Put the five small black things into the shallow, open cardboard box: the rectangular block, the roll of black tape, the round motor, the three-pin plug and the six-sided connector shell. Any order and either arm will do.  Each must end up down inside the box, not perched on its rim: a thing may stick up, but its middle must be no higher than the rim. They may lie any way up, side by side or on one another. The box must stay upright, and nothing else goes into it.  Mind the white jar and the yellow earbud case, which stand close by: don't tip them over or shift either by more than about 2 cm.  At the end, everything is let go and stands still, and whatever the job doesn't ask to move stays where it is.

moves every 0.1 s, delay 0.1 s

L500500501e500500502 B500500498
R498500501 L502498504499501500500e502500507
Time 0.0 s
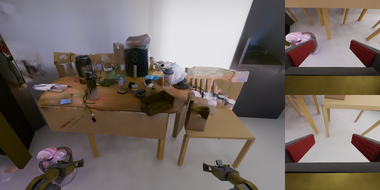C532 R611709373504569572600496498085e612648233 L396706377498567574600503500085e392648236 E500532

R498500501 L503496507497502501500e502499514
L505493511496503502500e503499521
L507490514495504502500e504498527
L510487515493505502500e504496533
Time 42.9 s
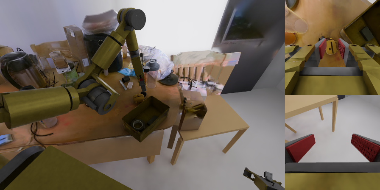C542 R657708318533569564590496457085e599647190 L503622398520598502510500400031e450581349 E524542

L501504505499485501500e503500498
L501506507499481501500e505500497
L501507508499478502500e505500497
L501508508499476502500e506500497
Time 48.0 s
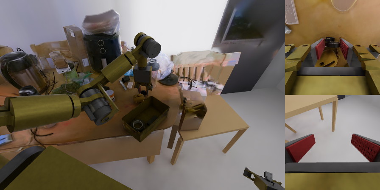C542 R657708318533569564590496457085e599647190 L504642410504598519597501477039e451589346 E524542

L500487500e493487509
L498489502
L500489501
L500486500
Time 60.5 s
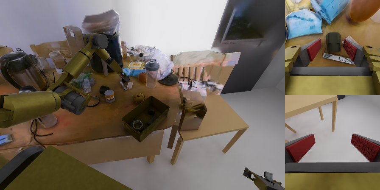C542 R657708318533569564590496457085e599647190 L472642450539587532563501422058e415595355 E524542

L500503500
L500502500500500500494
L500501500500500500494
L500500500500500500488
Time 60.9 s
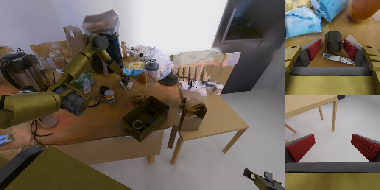C542 R657708318533569564590496457085e599647190 L472643450539586532563501422055e415596355 E524542

L500500500500500500488
L500500500500500500488
L500500500500500500489
L500500500500500500492
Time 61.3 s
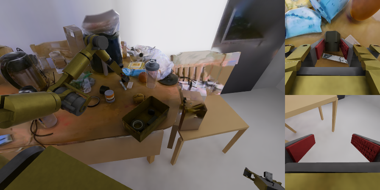C542 R657708318533569564590496457085e599647190 L472643450539586532563501422040e415596355 E524542

L500500500500500500494
L500500500500500500494
L500494500500500500504
L500488500
L500487500
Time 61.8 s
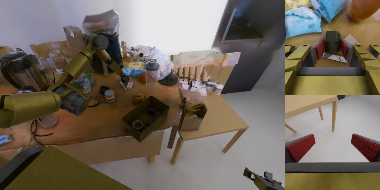C542 R657708318533569564590496457085e599647190 L472642449538587532563501422039e415595355 E524542

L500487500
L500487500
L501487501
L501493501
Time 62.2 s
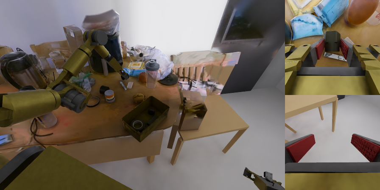C542 R657708318533569564590496457085e599647190 L472638449538587532563501422039e415593356 E524542

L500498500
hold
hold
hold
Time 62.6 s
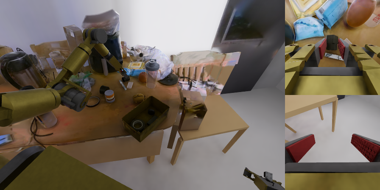C542 R657708318533569564590496457085e599647190 L472636450539586532563501422031e416591357 E524542

hold
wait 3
L500500500500500500528
L500500500500500500528
L500500500500500500521
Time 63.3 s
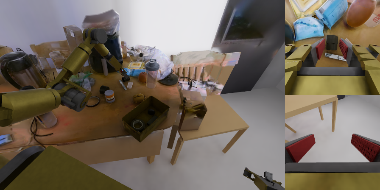C542 R657708318533569564590496457085e599647190 L472636450539586532563501422047e416591357 E524542

hold
hold
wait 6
L501505502
L503511504500501500500
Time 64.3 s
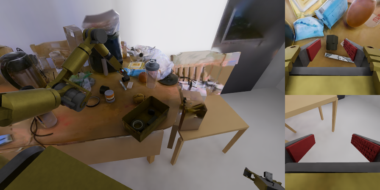C542 R657708318533569564590496457085e599647190 L472636450539586532563501422059e416591357 E524542

L503513503499502500500
L502508501
L501507501
L500509500500501500500
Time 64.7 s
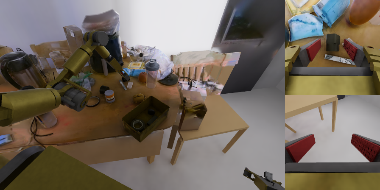C542 R657708318533569564590496457085e599647190 L473640451539587531562500422059e416591357 E524542

L500510500
L500509500
L500505500
L500503500
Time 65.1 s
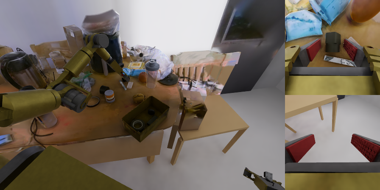C542 R657708318533569564590496457085e599647190 L473643451539587531561500421059e416592356 E524542

L500502500500501500491
L500501500500501500491
L500500500500500500483
L500500500500500500483
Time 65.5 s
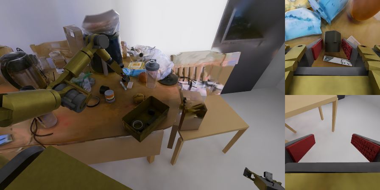C542 R657708318533569564590496457085e599647190 L473644451539587530561500420047e416592356 E524542

L500500500500500500486
L500500500500500500494
L500500499500500500494
L500500500500500500494
L500494500500500500504
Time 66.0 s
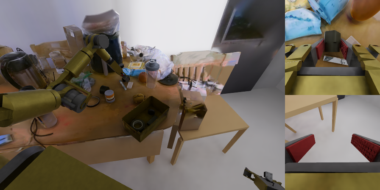C542 R657708318533569564590496457085e599647190 L473644451540587530561500420038e416592356 E524542

L500488500
L500487501
L500487500
L500487500
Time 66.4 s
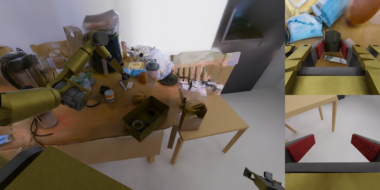C542 R657708317533569564590496457085e599647190 L473640451540587530561500420038e416590357 E524542

L500488500
L500493500
L500498500
hold
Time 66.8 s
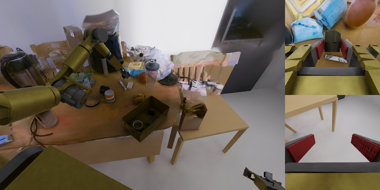C542 R657708317533569564590496457085e599647190 L473637451540587530561500420038e417588358 E524542

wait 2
L511498491499504500500e503500500
L537493467498516500500e511498500
L566486436498530499500e521498498
L583478407498542499500e529496497
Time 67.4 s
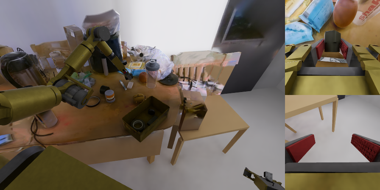C542 R657708318533569564590496457085e599647190 L483635440544587521546498411038e420587357 E524542

L583471385498551499500e535492496
L569466374500556499500e538490494
L549466376502555498500e536491492
L528470392502550498500e532492492
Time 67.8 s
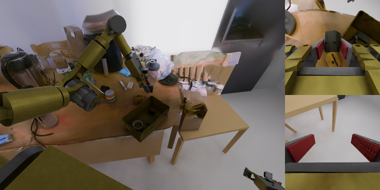C542 R657708317533569564590496457085e599647190 L513623391546587483471496404038e433585355 E524542

L512477418502540498500e525492493
L504486452502524499500e515495495
L501495482501509499500e506499498
L501499497
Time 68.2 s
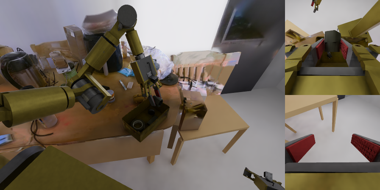C542 R657708317533569564590496457085e599647190 L518614361535587465430500429038e442583353 E524542

hold
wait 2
L499506498
L498511498
L498510498
